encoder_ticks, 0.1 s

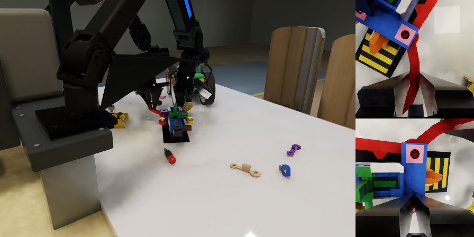R joints 22 137 84 -31 -13 51, 384 -54 78, -1 27 -96, 49 84 23, 0. L joints -25 131 71 -22 15 -115, 329 35 64, -4 -27 -96, -100 4 3, 15. Camera -146 -737 383, 56 74 -37, 79 -61 0
2295,3606,3007,1695,1903,2624,0,1759,3539,2859,1800,2223,742,15

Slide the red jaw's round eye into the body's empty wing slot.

2296,3614,3003,1709,1905,2624,0,1758,3546,2875,1788,2221,742,0
